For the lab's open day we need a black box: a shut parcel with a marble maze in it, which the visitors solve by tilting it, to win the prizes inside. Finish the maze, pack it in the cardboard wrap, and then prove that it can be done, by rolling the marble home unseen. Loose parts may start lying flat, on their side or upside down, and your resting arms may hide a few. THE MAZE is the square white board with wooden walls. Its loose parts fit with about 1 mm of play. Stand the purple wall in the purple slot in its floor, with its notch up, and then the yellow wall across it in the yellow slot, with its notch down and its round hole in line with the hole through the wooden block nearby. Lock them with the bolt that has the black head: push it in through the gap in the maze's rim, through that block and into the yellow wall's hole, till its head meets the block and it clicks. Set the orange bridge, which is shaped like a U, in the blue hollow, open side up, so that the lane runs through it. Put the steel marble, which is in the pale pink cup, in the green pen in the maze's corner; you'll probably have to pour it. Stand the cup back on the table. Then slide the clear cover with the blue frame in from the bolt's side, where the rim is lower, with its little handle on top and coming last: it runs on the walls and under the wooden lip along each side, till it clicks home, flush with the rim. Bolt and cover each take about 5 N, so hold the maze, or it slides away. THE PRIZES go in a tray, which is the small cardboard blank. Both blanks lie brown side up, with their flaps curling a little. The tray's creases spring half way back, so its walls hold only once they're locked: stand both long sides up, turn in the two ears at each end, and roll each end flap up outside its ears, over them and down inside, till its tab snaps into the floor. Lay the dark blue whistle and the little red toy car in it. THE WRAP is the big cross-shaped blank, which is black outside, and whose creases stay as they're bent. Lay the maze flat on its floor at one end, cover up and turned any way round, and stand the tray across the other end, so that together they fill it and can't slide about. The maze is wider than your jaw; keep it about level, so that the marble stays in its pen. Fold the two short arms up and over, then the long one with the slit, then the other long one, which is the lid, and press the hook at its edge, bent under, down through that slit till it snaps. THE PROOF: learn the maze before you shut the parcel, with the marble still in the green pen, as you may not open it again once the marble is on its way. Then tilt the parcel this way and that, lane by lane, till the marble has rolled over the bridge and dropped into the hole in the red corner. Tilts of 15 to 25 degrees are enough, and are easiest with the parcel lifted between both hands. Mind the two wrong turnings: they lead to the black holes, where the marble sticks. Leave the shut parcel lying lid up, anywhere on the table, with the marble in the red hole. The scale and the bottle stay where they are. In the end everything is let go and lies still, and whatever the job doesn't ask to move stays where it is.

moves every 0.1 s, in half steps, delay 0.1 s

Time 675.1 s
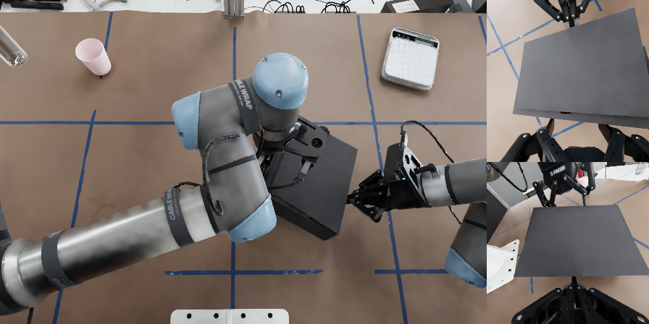C570 R555676296436577502538528588000 L512669317504600499455501411088

R491456505477492480500 L515522481473496475500
R491456505481492479500 L517522480477496474500
R490460507485492478500 L519520480481496472500
R490462507489494478500 L519520481485498473500
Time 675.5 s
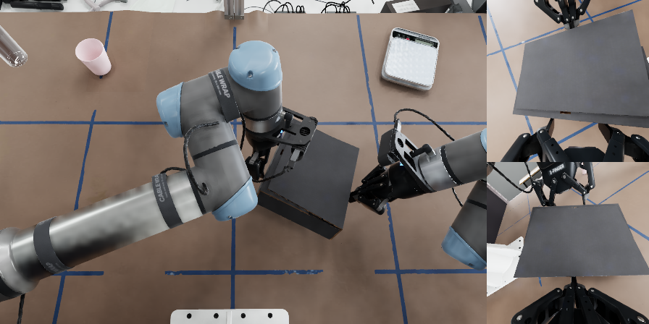C570 R556672296445583491539535585000 L512672317515598488457495410088

R488462508491494478500 L519518481489498470500
R487464506495494476500 L521516481491498469500
R485466507495494476500 L521516481493498471500
R485472507498494480500 L520512483494498475500
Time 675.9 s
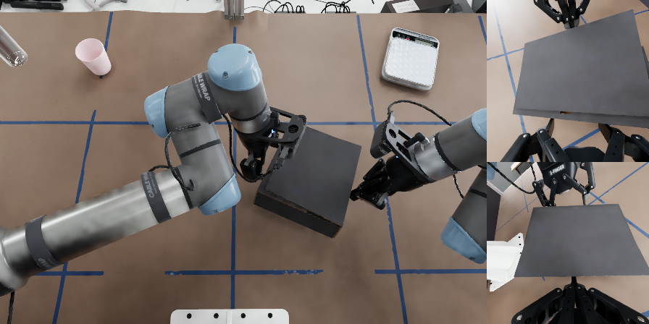C570 R557669296454588486541535584000 L513675316526595483458496409088

R483472507500494481500 L520510483497498476500
R483474507501494483500 L521508485497498478500
R483476507503494484500 L521506485499498477500
R481476508503494484500 L521506485500498479500
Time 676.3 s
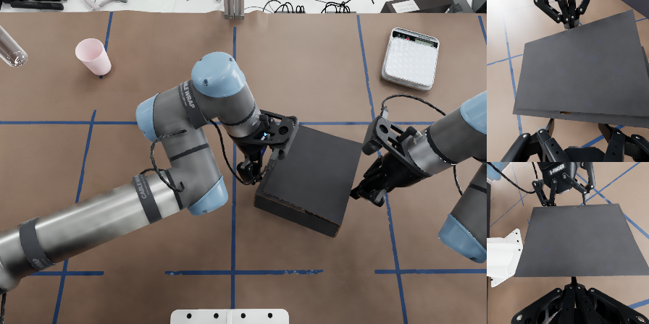C570 R557667297463591484542532585000 L514677315535592483460498409088

R481478508504496486500 L519504488500498481500
R481480506504496486500 L521504485502498480500
R482482503505496488500 L521502485503500482500
R482484503507496489500 L521502487503500482500
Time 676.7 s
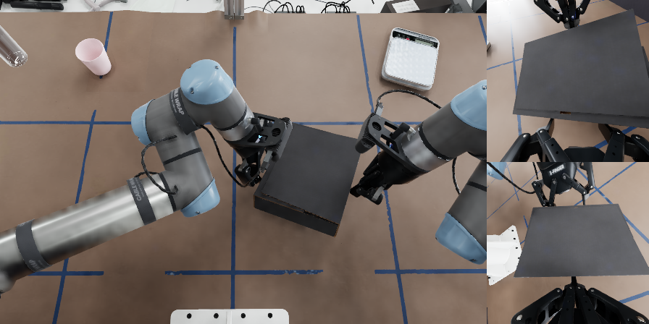C570 R557665297470594484544528585000 L514679315542589484461502408088

R482486503507496489500 L521500487503500484500
R482486503507496489500 L521500487503500484500
R482486503507496489500 L521500487503500484500
R482486503506496492500 L521498487504500486500
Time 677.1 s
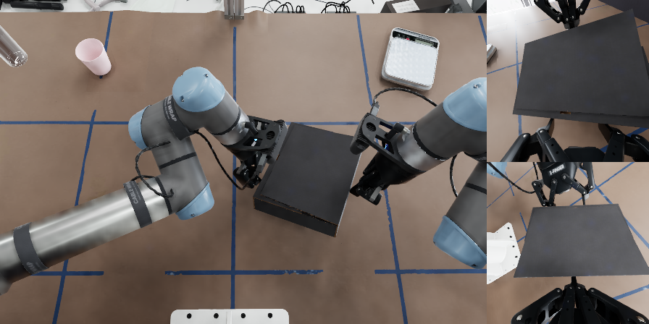C570 R557664297476596486544524586000 L514680315547587486462505408088

R482486503508494491500 L522498489506500486500
R482488503508494491500 L522498489508500485500
R482488503510494491500 L522498489508500485500
R482488502510496491500 L524498488508500485500
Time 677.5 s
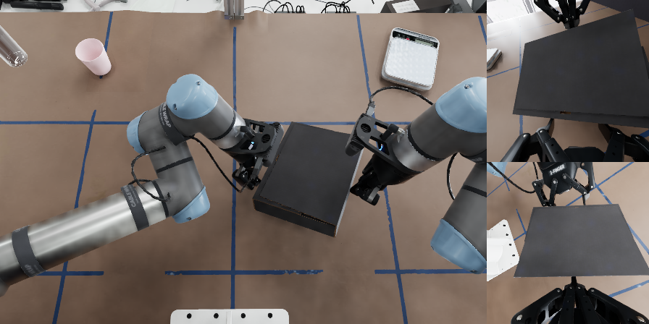C570 R557664297480597487544520587000 L515681315551585488463509407088

R482490502508496493500 L522496489506500486500
R482490502508496493500 L522494489507500487500
R484490501509496495500 L522494489507500487500
R484490501508496498500 L522492489505500490500
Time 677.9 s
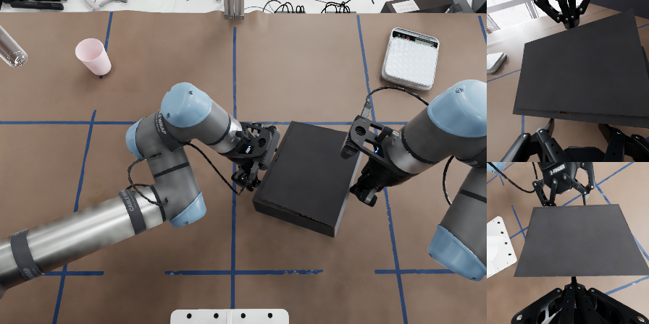C570 R557663297485598491544515588000 L515682316555583491465514407088

R484492501 L521490487504500492500
R484492503 L519490488
R484492501 L519488488
R486494502 L519488488
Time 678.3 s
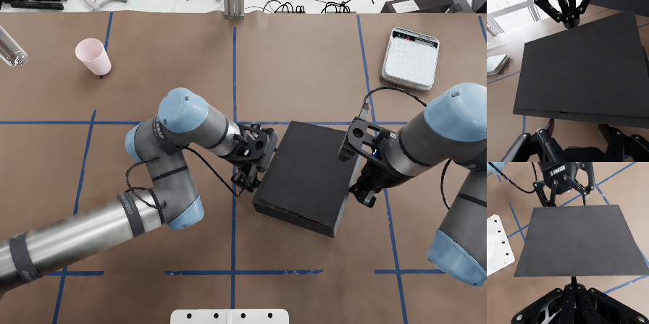C570 R557663298487599493544512589000 L515682316557582493466516407088

R485494500 L519486488
R485494500 L519486488
R485494500 L519486488
R485494500 L519486488
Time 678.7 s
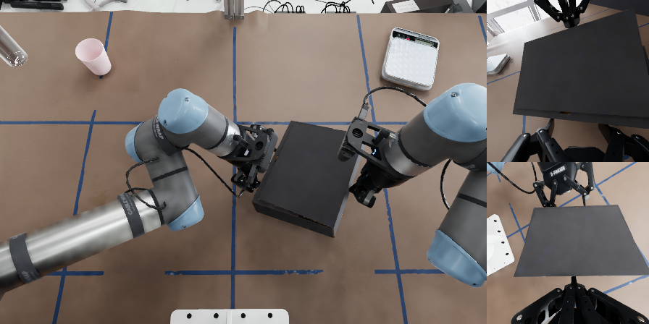C570 R557663298487599493544512589000 L515682316557582494466516407088

R485492500 L521486487
R485492500 L521486487
R485492500 L521486487
R485492500 L521486487
R485494500499498503500 L521486487
R486494502499500504500 L519484488497504499500
R488496502493500511500 L517482486493504504500
R488500502488502516500 L516478485489506512500
R490504503485504528500 L512472486484508522500
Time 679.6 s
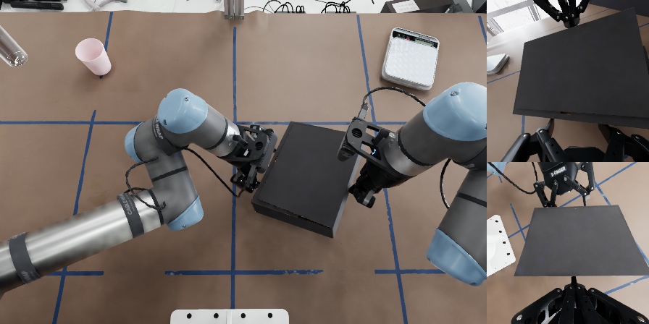C570 R556663297486599491544514589000 L515683315556582493466515407088

R494508502483506534500 L510464486482510529500
R494514500487506540500 L509458487483510534500
R491518499489506545500 L507454489487510538500
R489522499496506547500 L508450491492510540500
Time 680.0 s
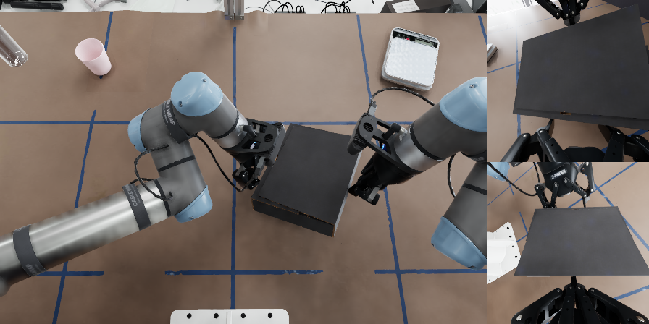C570 R556664297476596486544524587000 L514681315547587487463506407088

R485526498500506548500 L506450494498510542500
R483530499507506548500 L509448495505510542500
R483530499512506546500 L511448496511510541500
R479532498518506545500 L513450496516510539500
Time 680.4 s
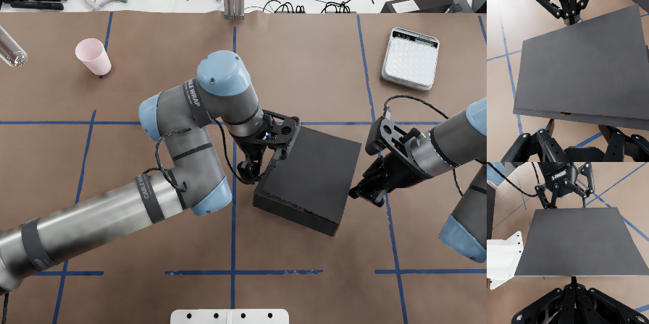C570 R557668297456589486541534585000 L512677316528595483459496409088

R477532499524508543500 L515452495520510538500
R475530501529508539500 L517454493527510533500
R475528501535508537500 L519456492530510530500
R474524504537508532500 L520460492535510525500
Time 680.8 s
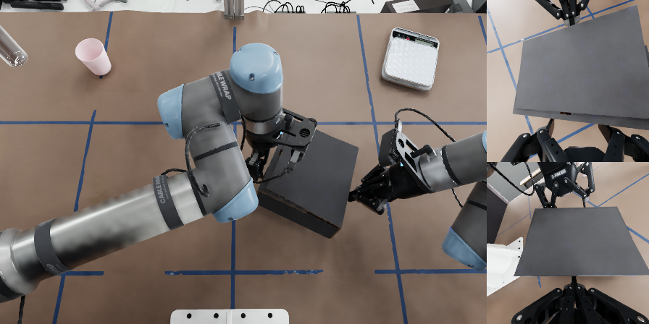C570 R556673296441581495538533587000 L512672317511599491457496410088

R475520508540508527500 L520466492538510520500
R476516510540508521500 L520470490538510513500
R476510512540506515500 L520474490536510508500
R478506511538506509500 L519480488534510502500
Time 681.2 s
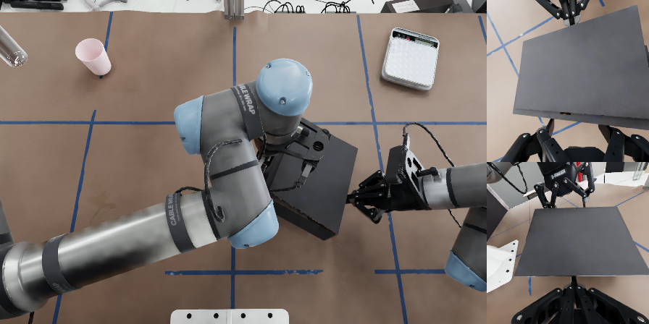C570 R555677297433574509538523590000 L512668318501600506454506411088

R478502511537506505500 L517486488534508500500
R479498513536506501500 L513492488532508496500
R479496513534506500500 L513496488531506492500
R481492512532506496500 L513500488530506489500
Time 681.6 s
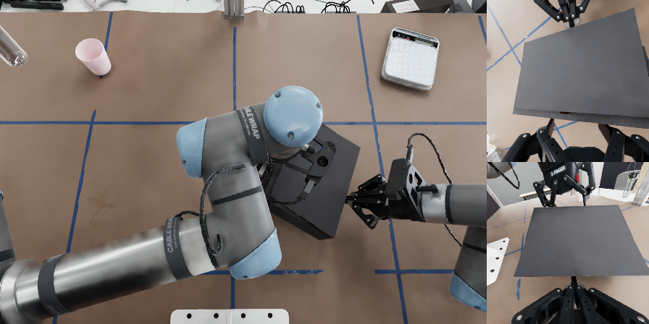C570 R554680297433571521540510591000 L513666318500598521451518415088

R483488512532506494500 L513502488529506487500
R485486511532506490500 L513504488528508481500
R486482509531506486500 L513506488529508478500
R488478508531506480500 L514510490527508473500
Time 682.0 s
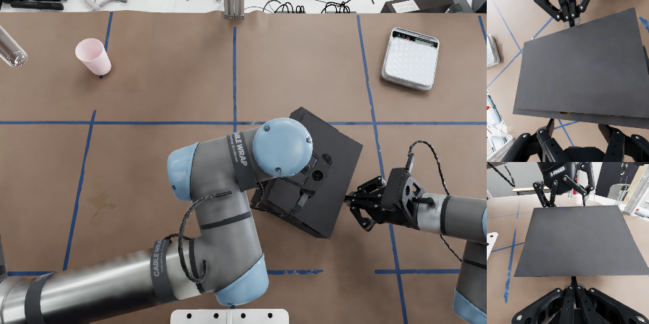C570 R554680299437570532543497590000 L513666318505594534450531419088

R492476507530506476500 L514514490526508469500
R493472504527506471500 L516518491522508464500
R494466502523506466500 L518522490519508459500
R494464500517506466500 L518522490514508458500
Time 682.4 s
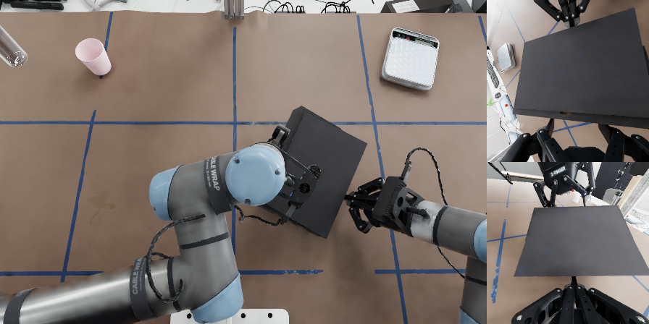C570 R555680299444572541544483588000 L512667319514589543452544424088

R493464498513506467500 L520522490510508459500
R493466498508504472500 L522518489506508467500
R491470497504504480500 L522516489504506472500
R487478498503502491500 L520508490501504483500
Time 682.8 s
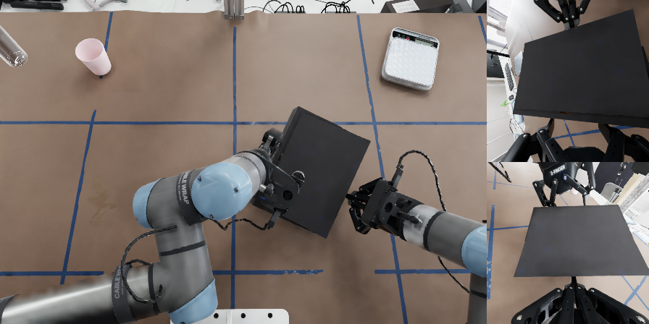C570 R556677299459577548543470585000 L512670319531582548458557429088

R485484498502500499500 L519502488500502492500
R482492502502498512500 L517494486497500505500
R480498502500496521500 L514486485496498514500
R476504503497494530500 L514480483493496525500
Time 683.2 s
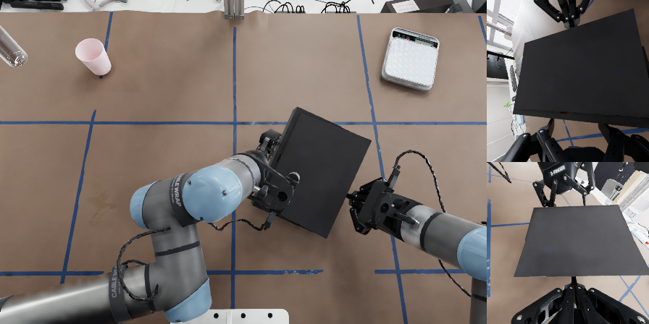C570 R557676299462578549542468585000 L513671319534581548460559430088

R476506503493492538500 L515474481490496530500
R474506504491492538500 L513474481489496531500
R473502502488492537500 L514474483486496529500
R473496502489494531500 L514478483486498523500
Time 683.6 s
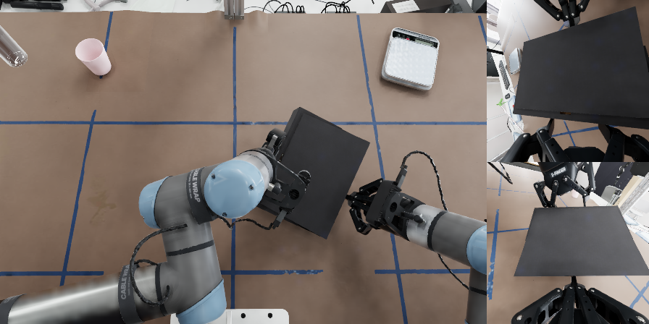C570 R556679299451575546543475587000 L513669319522586546455551427088

R476492503491494524500 L514484485487498519500
R478488503495496516500 L514490485492500509500
R480486504500498508500 L513496488496500501500
R482482503506502498500 L514504490503502491500
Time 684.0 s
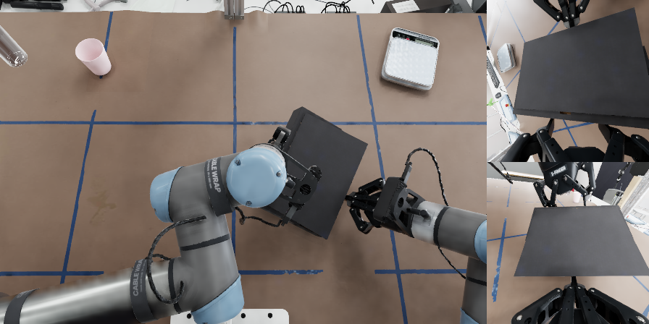C570 R555680299444572541544483588000 L513667318514589543452544424088

R487476504512504490500 L514508490509504481500
R489470504514506477500 L514516491511508469500
R491464499515506468500 L516520491513508460500
R493462498512506465500 L520524492510510457500
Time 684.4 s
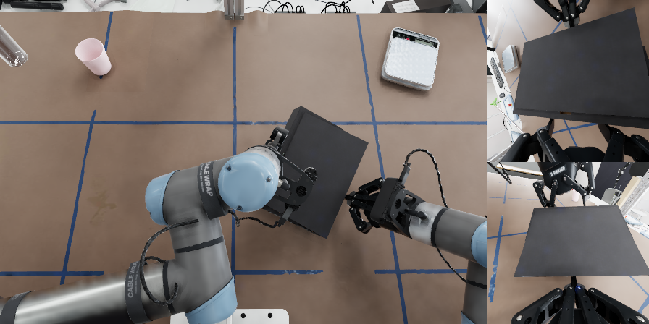C570 R556679300447573544544480587000 L512668319518588545453548426088

R492460496510506464500 L522524491506508458500
R491464497506504471500 L522522491503508463500
R488468495502504479500 L522516491499506471500
R486476496500502487500 L522512489498506480500
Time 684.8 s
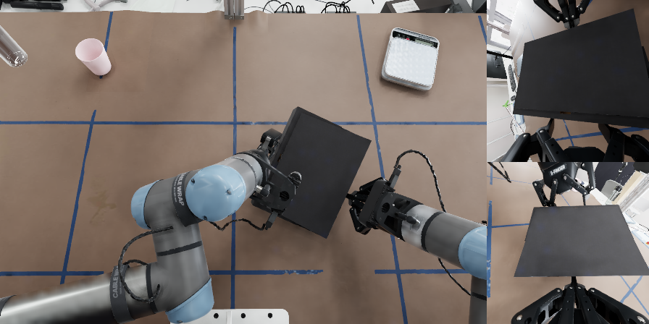C570 R557676299462579549542468585000 L513671319534581548460559430088

R485482498 L519508488496504487500
R482492497492500500500 L519514488489502493500
R480500498487500504500 L519522486484502497500
R480508498479498507500 L517530486477502501500
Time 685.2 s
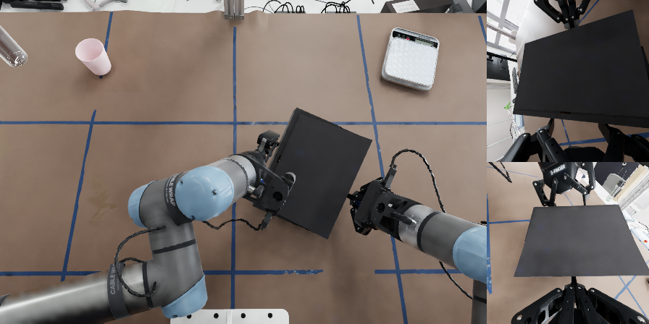C570 R557675299467581549541466585000 L513673319539579547462560430088

R480514498475498508500 L519534486473502500500
R482518497473498508500 L520536483471502501500
R480520498473498508500 L519538481469502501500
R481520500474500510500 L519536481471502503500
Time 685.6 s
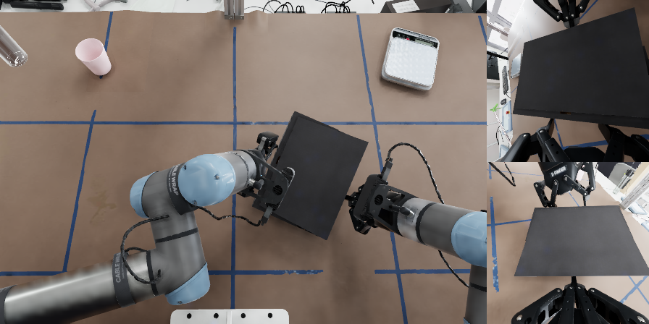C570 R557678298466585539541476588000 L513678319538584538462552424088

R481518500476500510500 L518534484473502502500
R479516500478500509500 L518532484475502501500
R480508502483500507500 L519522486481502500500
R480506502485498507500 L519520486483502499500
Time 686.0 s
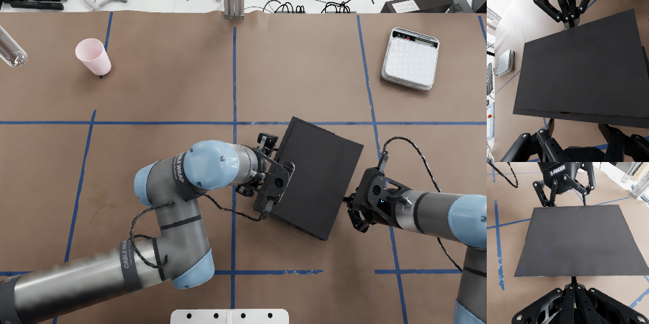C570 R557682298465589530542486590000 L513683318537588529461543419088

R480504502488498508500 L519516486485502498500
R480504502490498507500 L519516486485502498500
R480504502490498507500 L521514485485502498500
R480504502490498507500 L521514485487502500500
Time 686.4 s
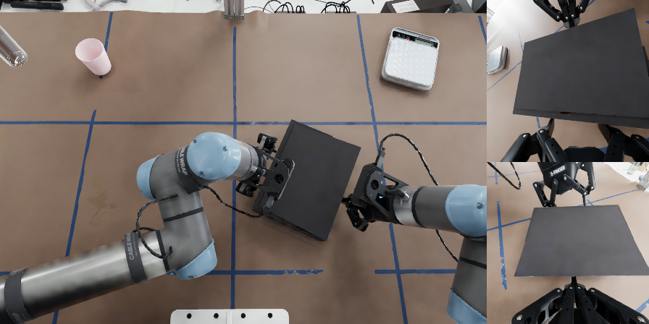C570 R557684297464590524542492591000 L513686318536590524460537416088

R480504502492500507500 L521512485487502500500
R480500504494500506500 L521508485491502499500
R480498504495500506500 L519506486493502498500
R480498504497498505500 L519504488493502498500
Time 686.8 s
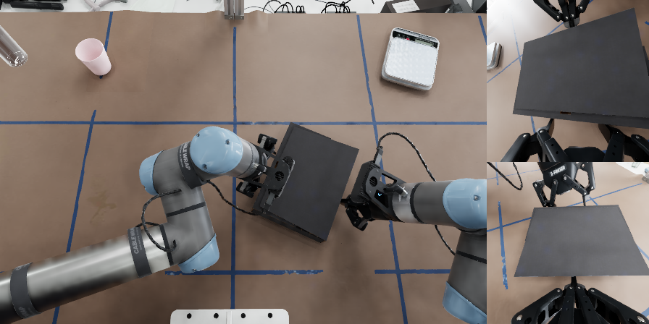C570 R557686297463591520542497591000 L513689318535592519460533414088

R480498504 L519504488495502497500
R480498504 L521502487495502497500
R480498504499498504500 L521502487497502497500
R480496504 L521500487497502497500
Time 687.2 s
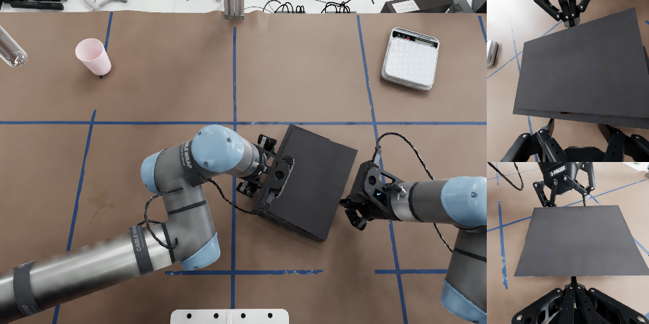C570 R557687297463591519542498591000 L513690318534592518460532414088

R480496504 L521500487496502495500
R480496504500500506500 L521500487496502495500
R480494504500500506500 L521498487496504495500
R480494504500500506500 L521498487
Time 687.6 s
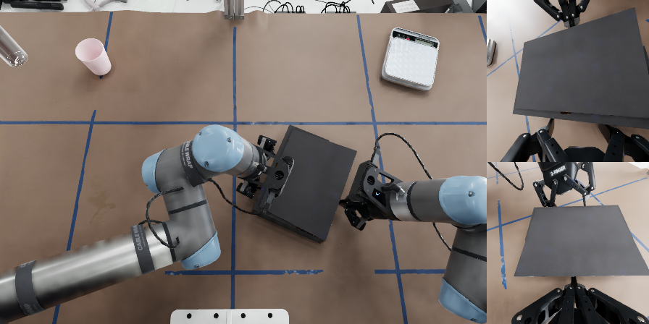C570 R557689297463591518542499591000 L513692318534592517460531414088

R480494504 L521496487
R480494504 L519498488
R480494504 L519498488
R480494504 L519498488
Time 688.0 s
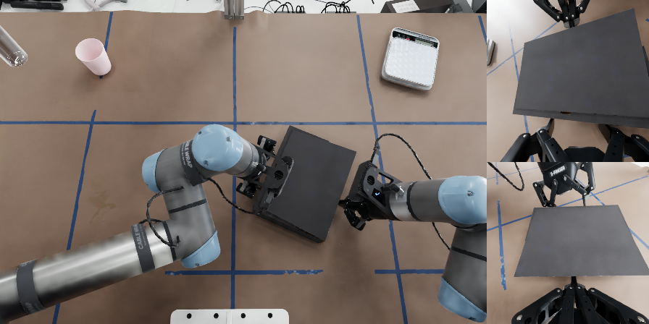C570 R557690297462591518542500591000 L513693318535592516460530414088

R480494504 L519498488
R480496504 L521500487
R480494504 L521498487
R480492504 L521496485
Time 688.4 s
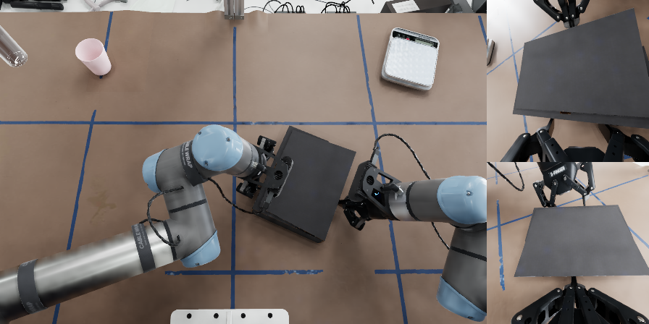C570 R557690297462591518542500591000 L513694318535592516460530414088

R480490504 L521494485
R480490504 L521492485
R480488504 L521492485
R480488504 L521492485
R480488504 L521492485
R480488504 L521492485
R480488504 L521492485
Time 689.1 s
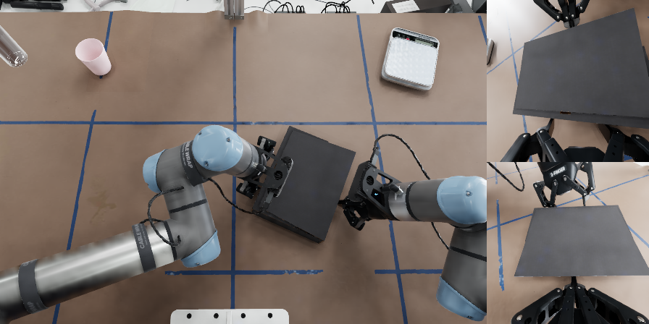C570 R557691297462591518542500591000 L513694318535592516460530414088

R480490504 L519492486
R480490504 L519492486
R480490504 L519492486
R480488504 L519492486
R480488504 L519492486
R486492502 L512494490499500498500
R492494500501498502500 L503498497
R499496498 L494500502500500500500
R505500496500500500500 L485504507501498502500
R525480486 L467484514
R543462478 L449466524
R558426472500500500540 L434430531
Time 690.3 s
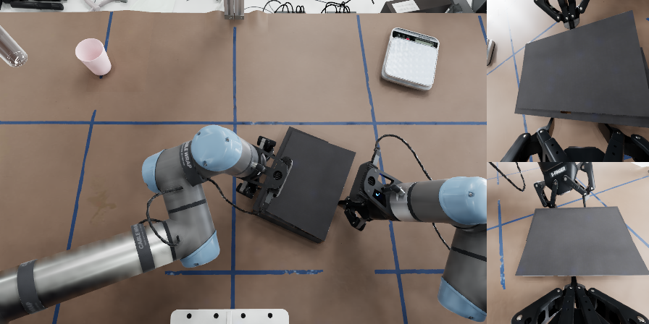C570 R558690297462591518542500591000 L512693318535592516460530414088

R564394470500500500540 L430398532
R562364470500500500540 L432368531
R560344471500500500540 L434348531
R545374478500500500540 L448380522
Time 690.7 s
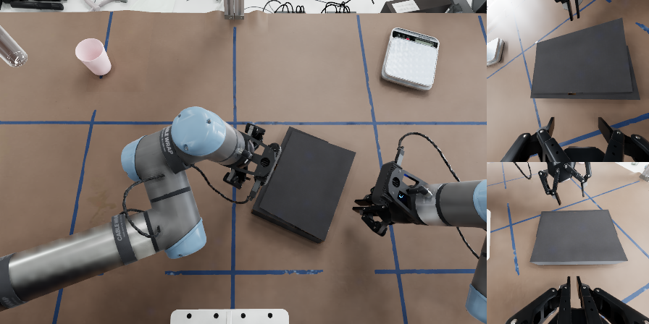C570 R565679293462591518542500591023 L505682322534592517460530413088

R531410484500500500540 L463416516
R516448491500500500540 L478452509
R507474496500500500540 L487478504
R504486499500500500533 L492490502
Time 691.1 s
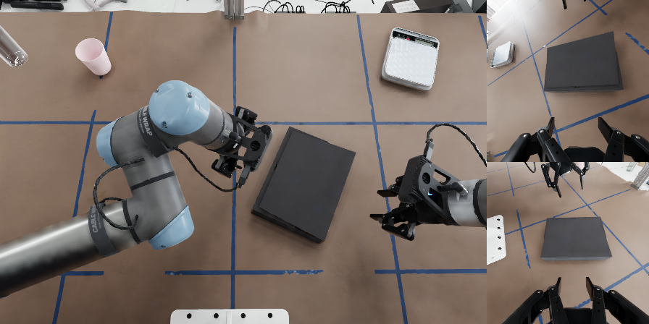C570 R570667291462591518542500591062 L500670324534592517460530413088

R502494499500500500518 L494498502
R500500500500500500508
R498502501500500500507 L500504500
R498504501 L502504499
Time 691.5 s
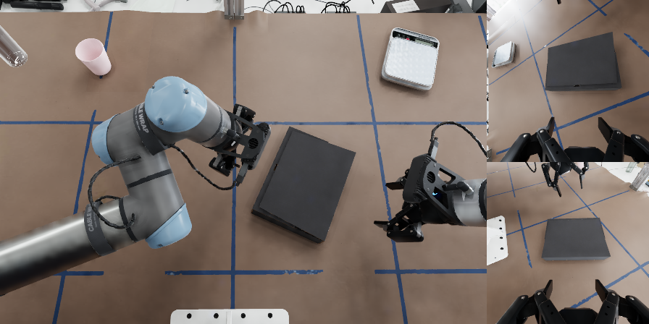C570 R570665291462591518542500591088 L499669324534593517460530413088

R498504501 L502504499
R498504501 L502504499
R498504501 L502504499
hold
hold
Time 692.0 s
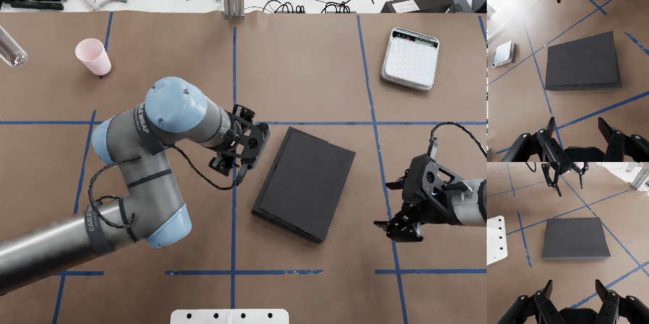C570 R570665291462591518542500591088 L499669324534593517460530413088

hold
hold
hold
hold
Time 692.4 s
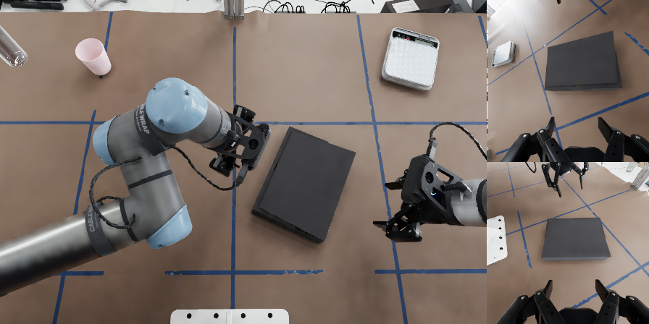C570 R570666291462591518542500591088 L499670324534593517460530413088

hold
hold
hold
hold
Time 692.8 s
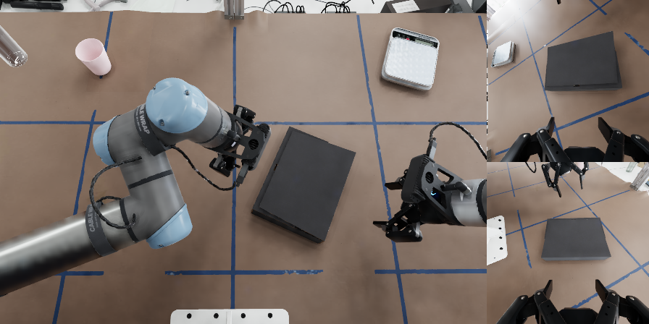C570 R570666291462591518542500591088 L499669324534593517460530413088

hold
hold
hold
hold
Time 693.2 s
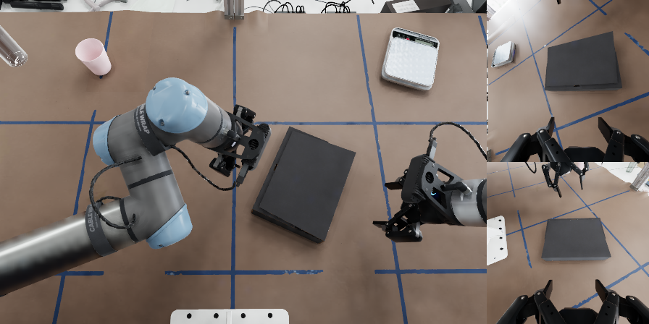C570 R570665291462591518542500591088 L499669324534593517460530413088

done
